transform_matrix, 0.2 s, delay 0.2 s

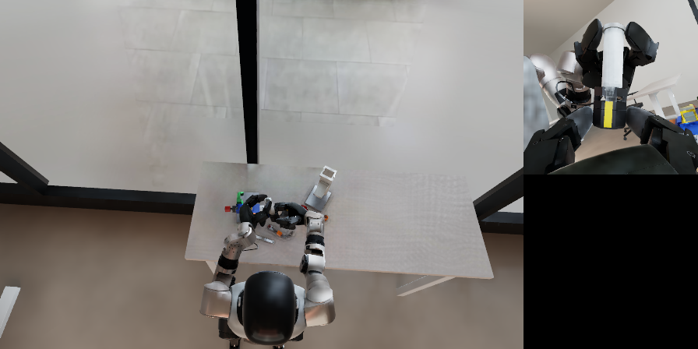R 322 -13 170, -40 85 33, 78 51 -37, 33, tips -12 62 129, -13 103 126, -47 42 59. L 348 18 255, 58 -77 26, 78 44 -44, 25, tips 6 68 124, 7 100 131, 45 42 56. Camera -99 14 1254, 48 3 -88, 6 -100 1
right matrix: 0.486 0.776 -0.402 0.322 -0.106 0.509 0.854 -0.013 0.868 -0.372 0.330 0.170; gripper: 0.033; thumb: -0.012 0.062 0.129; index: -0.013 0.103 0.126; middle: -0.047 0.042 0.059
left matrix: -0.228 0.780 0.582 0.348 -0.458 0.442 -0.771 0.018 -0.859 -0.443 0.257 0.255; gripper: 0.025; thumb: 0.006 0.068 0.124; index: 0.007 0.100 0.131; middle: 0.045 0.042 0.056

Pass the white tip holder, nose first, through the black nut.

right matrix: 0.485 0.777 -0.402 0.322 -0.106 0.509 0.854 -0.013 0.868 -0.371 0.329 0.170; gripper: 0.018
left matrix: -0.224 0.784 0.579 0.341 -0.458 0.440 -0.772 0.008 -0.860 -0.439 0.261 0.234; gripper: 0.011; index: 0.008 0.100 0.131
